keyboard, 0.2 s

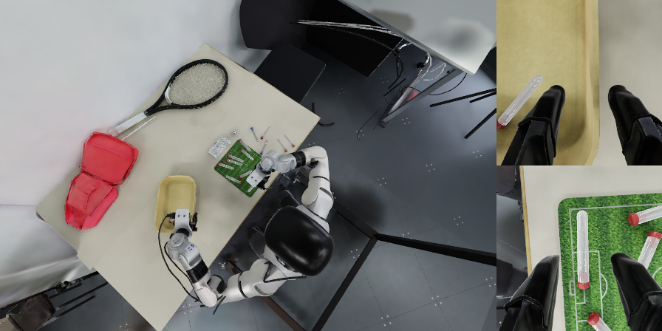R 35 822 127, -32 87 -38, -75 1 66, 41. L -243 799 -15, -5 81 59, 100 7 -2, 31. Camera 880, 0 97 24, 100 0 0

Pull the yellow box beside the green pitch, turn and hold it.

R> x1 L> d2 f17 w5 k1 x1
